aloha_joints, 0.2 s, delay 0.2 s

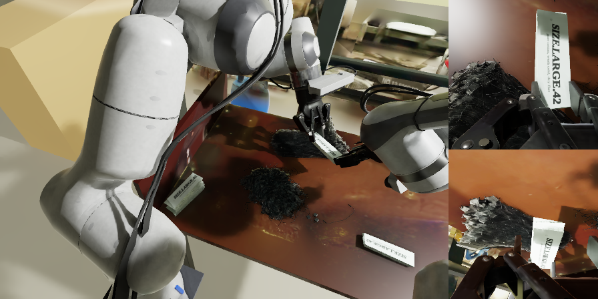R joints 102 -26 -93 -155 21 181 -72, 484 -112 124, 34 45 -83, -79 61 0, 72. L joints -12 34 -4 -98 -31 115 -55, 555 -24 103, -34 -43 -84, -81 58 4, 35. Camera -119 12 731, 61 25 -75, 37 -93 -1
[-0.211, 0.588, -0.074, -1.713, -0.544, 2.010, -0.956, 0.40, 1.773, -0.447, -1.626, -2.714, 0.372, 3.167, -1.260, 0.82]

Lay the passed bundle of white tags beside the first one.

[-0.210, 0.590, -0.074, -1.713, -0.538, 2.011, -0.955, 0.00, 1.773, -0.447, -1.626, -2.714, 0.372, 3.167, -1.260, 0.82]
